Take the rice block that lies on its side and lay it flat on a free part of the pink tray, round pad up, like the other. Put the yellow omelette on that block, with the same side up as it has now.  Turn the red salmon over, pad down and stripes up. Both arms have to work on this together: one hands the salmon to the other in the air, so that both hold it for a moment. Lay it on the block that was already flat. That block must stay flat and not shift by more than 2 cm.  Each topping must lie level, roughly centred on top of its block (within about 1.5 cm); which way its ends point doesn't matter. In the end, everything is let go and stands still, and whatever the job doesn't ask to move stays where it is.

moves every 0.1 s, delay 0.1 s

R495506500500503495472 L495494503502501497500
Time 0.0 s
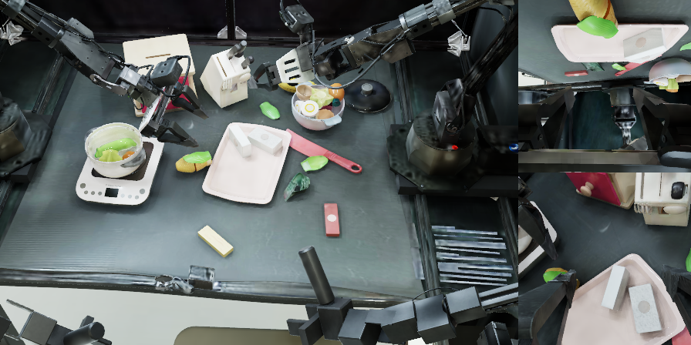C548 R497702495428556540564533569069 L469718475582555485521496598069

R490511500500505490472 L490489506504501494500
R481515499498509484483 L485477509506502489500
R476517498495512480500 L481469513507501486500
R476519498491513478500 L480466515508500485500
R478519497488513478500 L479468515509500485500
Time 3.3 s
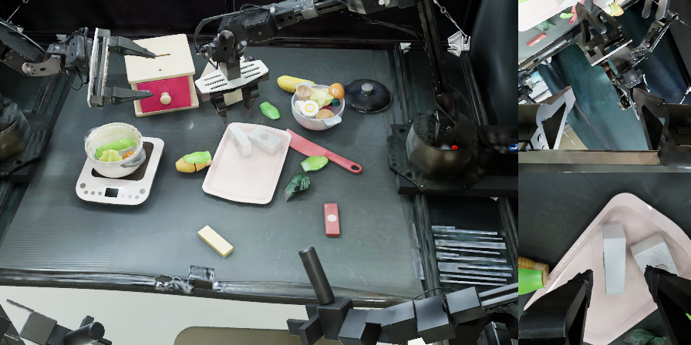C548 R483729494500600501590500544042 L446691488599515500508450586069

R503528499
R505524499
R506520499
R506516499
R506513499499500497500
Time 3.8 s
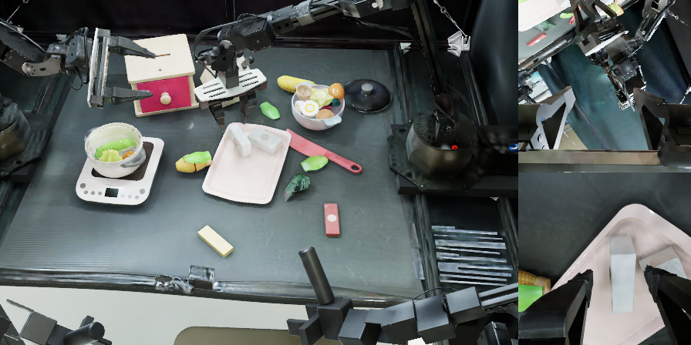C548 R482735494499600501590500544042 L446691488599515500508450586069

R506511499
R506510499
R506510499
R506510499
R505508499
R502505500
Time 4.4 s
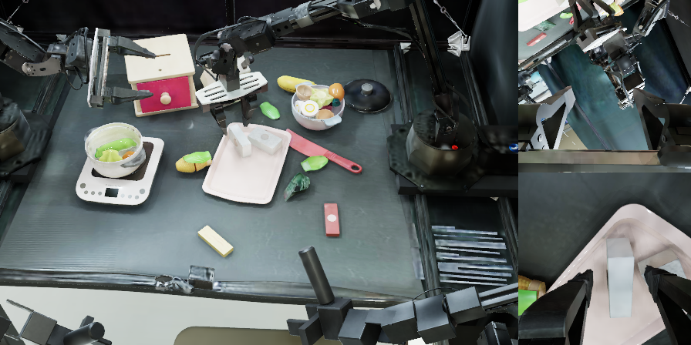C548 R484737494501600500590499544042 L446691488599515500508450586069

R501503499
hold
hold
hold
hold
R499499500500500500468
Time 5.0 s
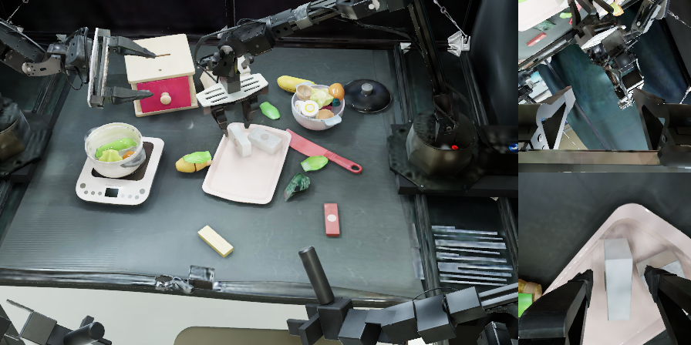C548 R484738494502600500590498544042 L446691488599515500508450586069

R499499501500500500468
R500500500500500500480
R499500500500500500489
R500500500500500500489
R500500500500500500489
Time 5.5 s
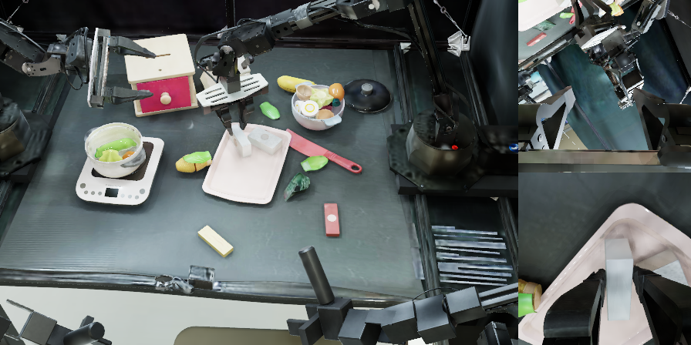C548 R484738494502600500590498544021 L446691488599515500508450586069

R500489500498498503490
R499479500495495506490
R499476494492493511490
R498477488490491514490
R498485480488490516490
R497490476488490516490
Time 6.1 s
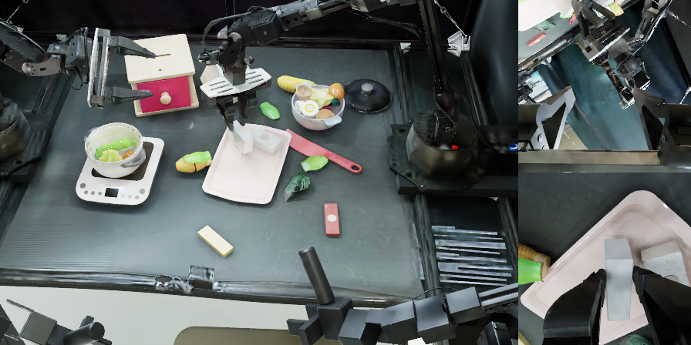C548 R484732490490599487582516555021 L446691488599514500508450586069

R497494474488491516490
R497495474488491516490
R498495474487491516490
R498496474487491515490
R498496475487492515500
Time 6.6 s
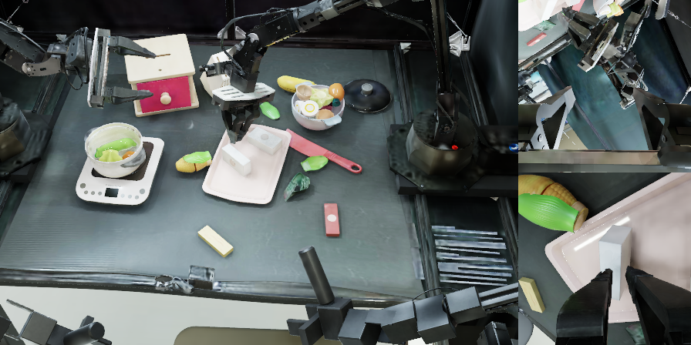C548 R484732479473590466565543563008 L446691488599514500508450586069

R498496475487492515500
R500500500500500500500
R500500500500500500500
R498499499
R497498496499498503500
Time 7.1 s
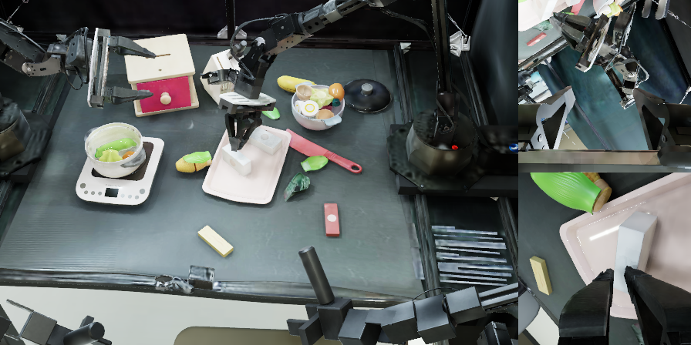C548 R483732475469585458557552564008 L446691488599514500508450586069

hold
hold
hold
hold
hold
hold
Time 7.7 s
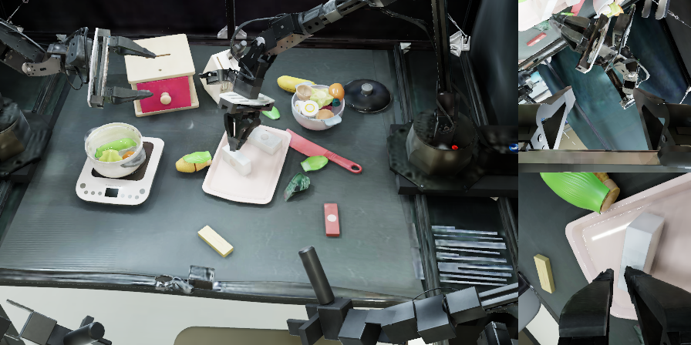C548 R483732474468585457556553563008 L446691488599514500508450586069

hold
R501495500507502493538
R501490501514504487538
R499487501522504483525
R497485502527503481506
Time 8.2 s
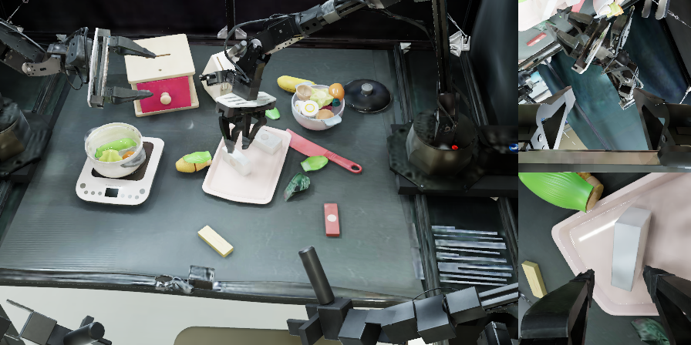C548 R485732475480593470567535565045 L446691488599514500508450586069

R497493504527503481500
R497502506526504481500
R498511507517502489500
R496514506509500496500
R495513506503501500500
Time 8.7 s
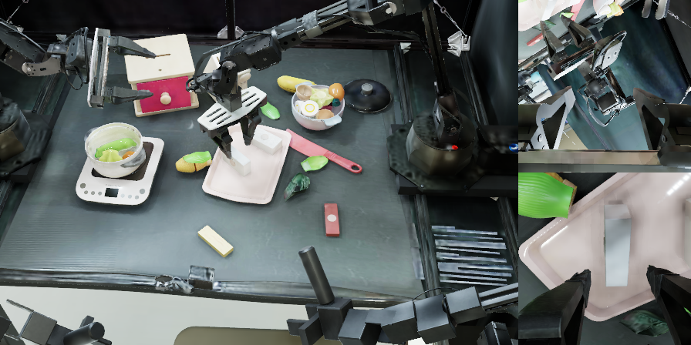C548 R485734474503600499573499568045 L446691488599514500508450586069

R496512505
R497508505
R498506504
R499504504
R499502504
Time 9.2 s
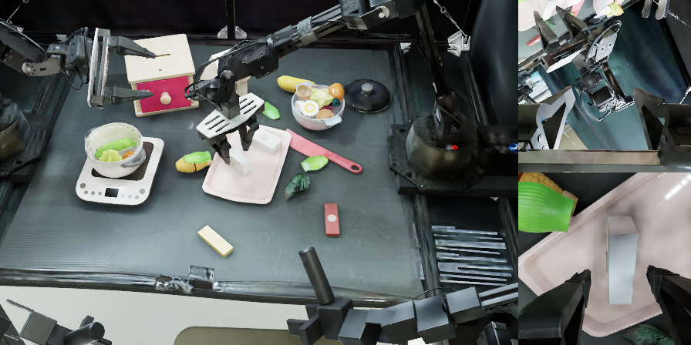C548 R484738475502600499573499568045 L446691488599514500508450586069

R500501505
R500500505
R500500505
R500500503
R500500502
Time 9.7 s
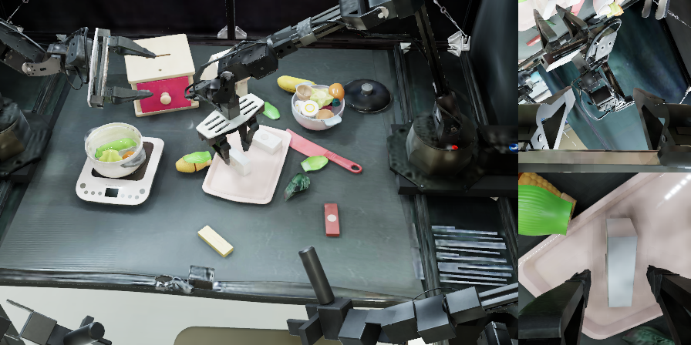C548 R484738475502600500574499567045 L446691488599514500508450586069

hold
hold
hold
R500500501500500500462
R499499501500500500462
R499499500500500500475
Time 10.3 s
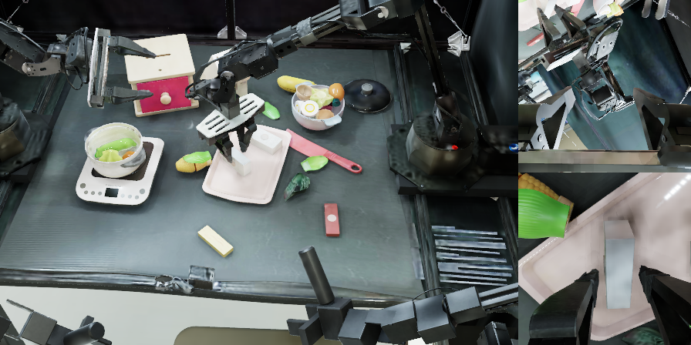C548 R484738476502600500574498567021 L446691488599514500508450586069

R500500500500500500487
R500500499500500500487
R500500499500500500487
R499494499496498503490
R499488498493497507490
R500486496488496511490
R499485493486496514490
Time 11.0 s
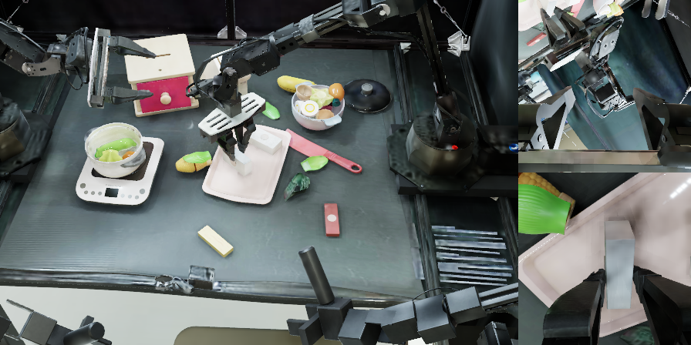C548 R485737475497600493571507570021 L446691488599514500508450586069

R500489490485496515490
R500492488484496516490
R500494487484496516490
R500495487484496515490
R500495488484497515490
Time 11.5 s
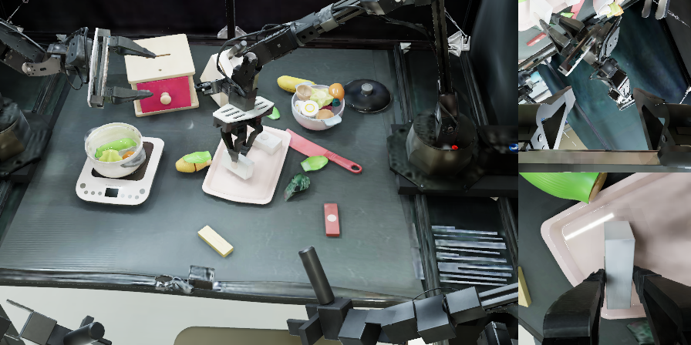C548 R486736470478592469560538570021 L446691488599514500508450586069

R500495488484497515490
R500495488483497515490
R500496488484497514490
R500497492489499509490
R501502493493500505490
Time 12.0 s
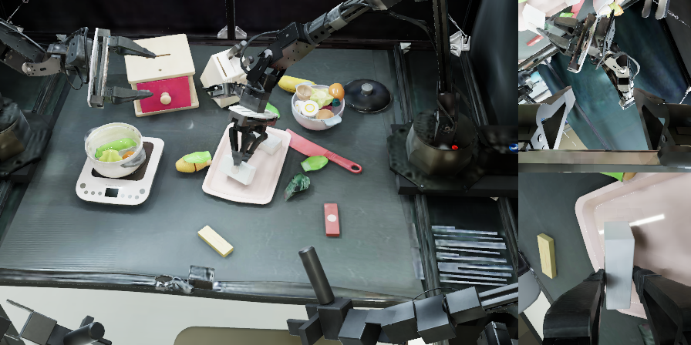C548 R486734466463578449545563563021 L446691488599514500508450586069

R501507495495500502490
R501509495496500502490
R501509496497500502490
R502508497497499501490
R502506498
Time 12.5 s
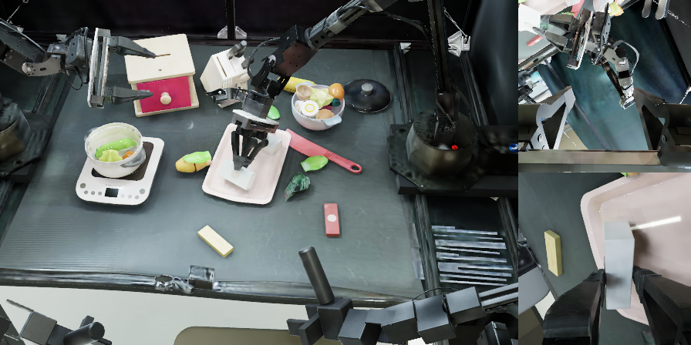C548 R486737464461574445542568560021 L446691488599514500508450586069

R501503498
R501501498
hold
hold
R500500499499500501530
R501501499500500500530
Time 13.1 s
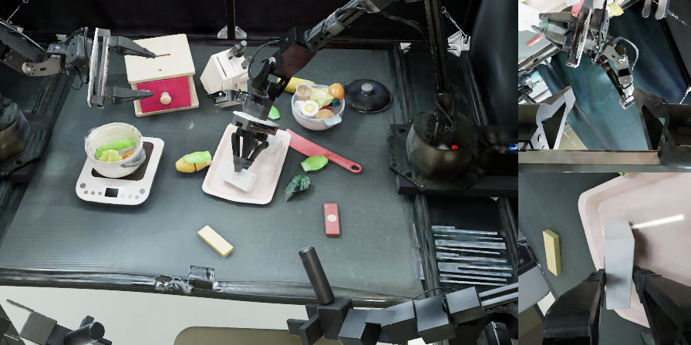C548 R486737464461573444542568560028 L446691488599514500508450586069

R501501500500500500522
R501501500500500500505
hold
hold
hold
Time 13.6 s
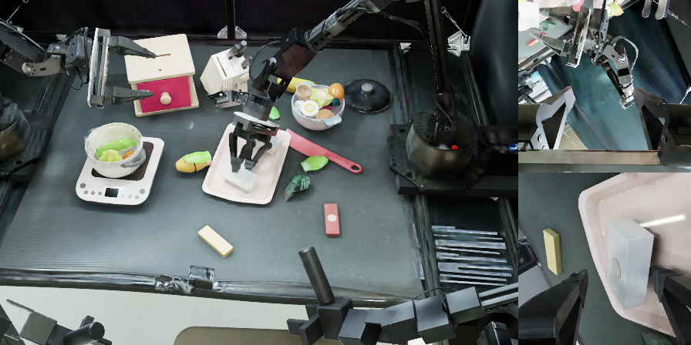C548 R486738464461573444542568559050 L446691488599514500508450586069

R502500504
R504498507
R507495510
R507490511
R504473503506501496500
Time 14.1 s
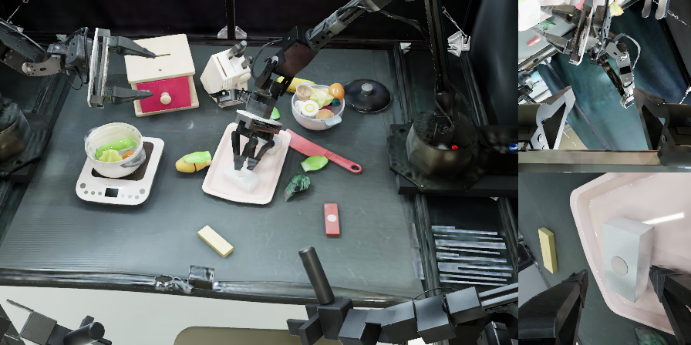C548 R489738467462573443543568559050 L446691488599514500508450586069

R501457495511503492500
R490461469516502490500
R481474447519500490500
R477486433521499489500
R475489431521499490500
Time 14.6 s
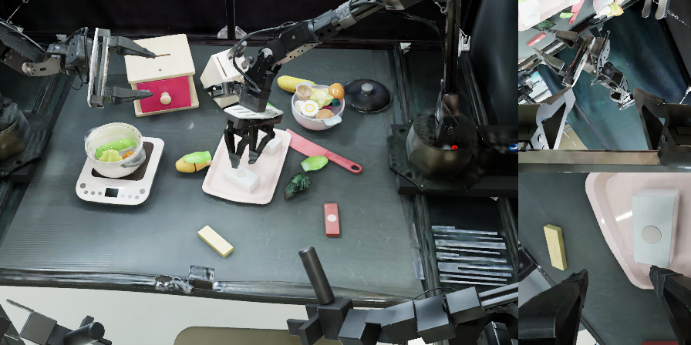C548 R486728454476590463561544566050 L446691488599514500508450586069

R474493434520500489500
R474494435520501488500
R477511445520502488500
R482528454520502488500
R487531474516502491500
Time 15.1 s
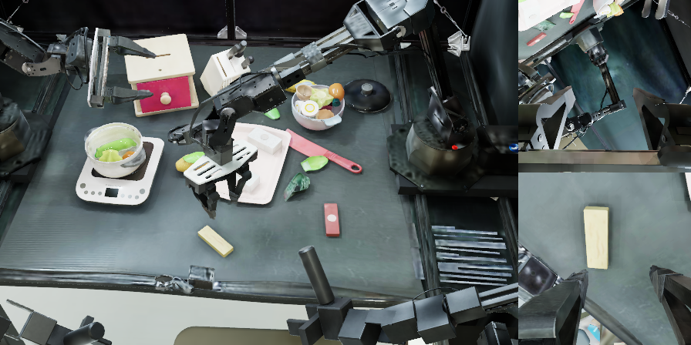C548 R478733428497600491569508571050 L446691488599514500508450586069

R491524488511501495500
R492509497505501500500
R493499499
R493493498500501503500
R493492497500501503500
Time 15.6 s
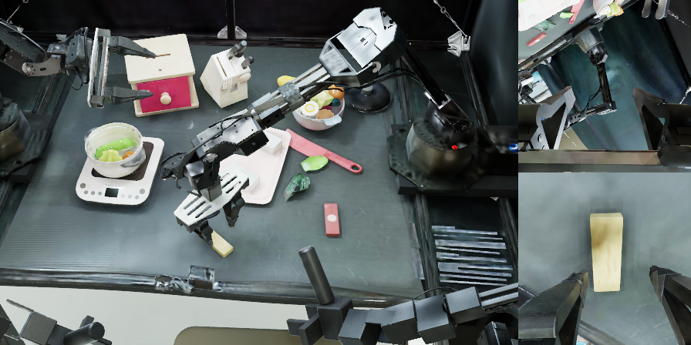C548 R478741426504600501570497572050 L446691488599514500508450586069

R493492497500501503500
R496494498
R498496498
R499496498
R499497498
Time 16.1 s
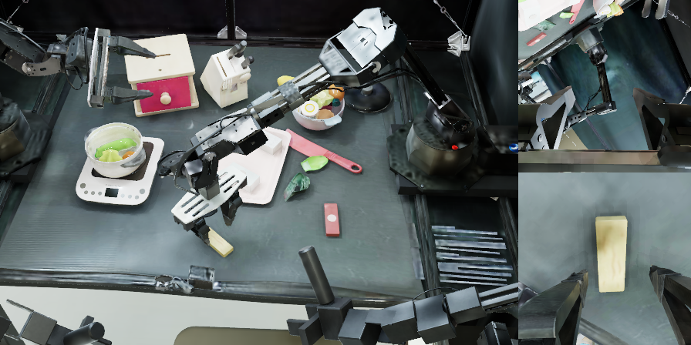C548 R476740425502600501571498571050 L446691488599514500508450586069

R499497498
R499497498
R500498499
hold
hold
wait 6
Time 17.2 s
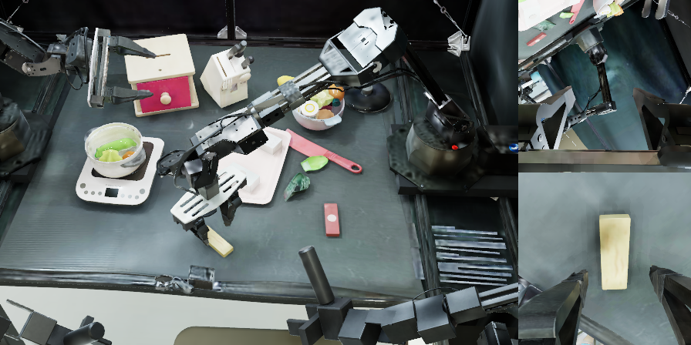C548 R476739425501600501571499571050 L446691488599514500508450586069

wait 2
R500503501
R499506501
R499509501500501500500
R499511502
R500513503
R501516503501501498500
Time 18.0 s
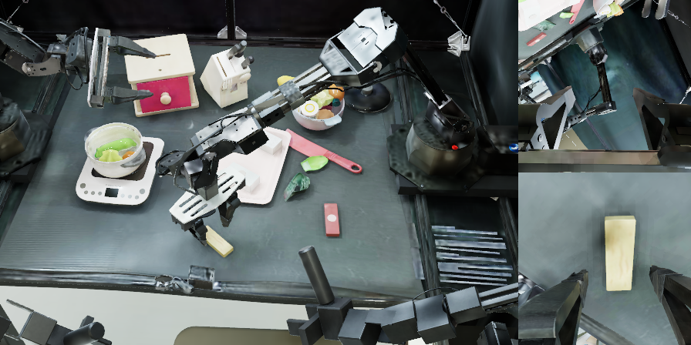C548 R475739424499600500571501571050 L446691488599514500508450586069

R502518503502502497500
R503519503502502497500
R502516503
R502515502
R503514502
